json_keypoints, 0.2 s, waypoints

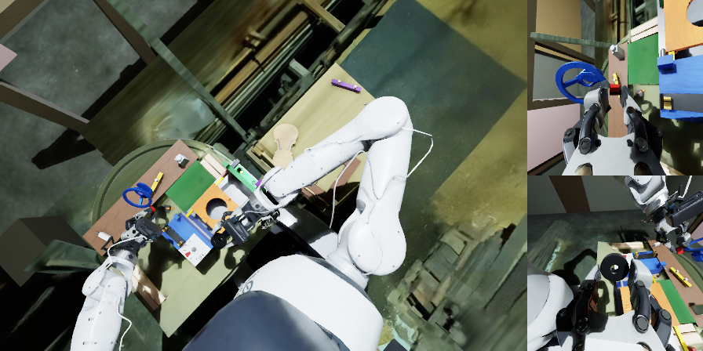R 249 14 326, 10 98 -18, 99 -10 -2, 48. L 483 128 243, 40 -71 -57, -83 -2 -56, 17. Camera 231 -151 1132, 7 -8 -99, -73 -68 0
{"right": {"points": [237.1, -103.5, 348.1, 215.0, 17.5, 326.7, 282.9, 10.4, 325.4]}, "left": {"points": [434.9, 213.8, 311.6, 468.1, 127.8, 232.5, 498.8, 128.4, 253.5]}}

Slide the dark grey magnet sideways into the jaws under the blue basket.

{"right": {"points": [262.7, -116.1, 353.8, 264.5, 4.2, 344.4, 289.5, 1.1, 344.1]}, "left": {"points": [427.1, 212.6, 308.5, 465.7, 121.3, 240.2, 481.5, 120.9, 252.5]}}
